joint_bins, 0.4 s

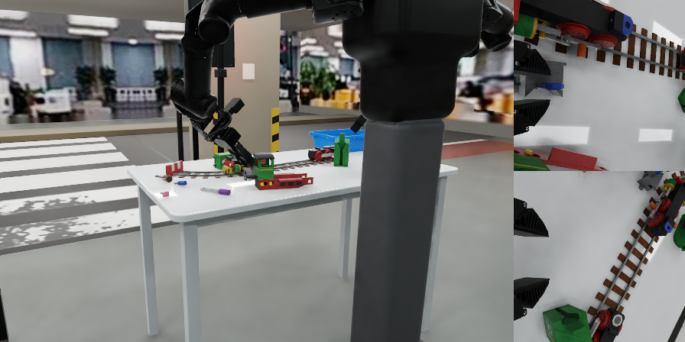R joints 123 -103 -92 -144 -87 33 -38, 325 -142 178, 50 34 -80, 61 -79 4, 46. L joints 102 125 49 -72 56 -21 -37, 434 234 69, 10 -70 -71, -99 -16 1, 26. Camera -729 828 344, 86 -46 -23, -47 -88 0

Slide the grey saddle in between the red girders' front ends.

128 128 128 128 128 128 128 120 133 133 129 132 129 127 131 65
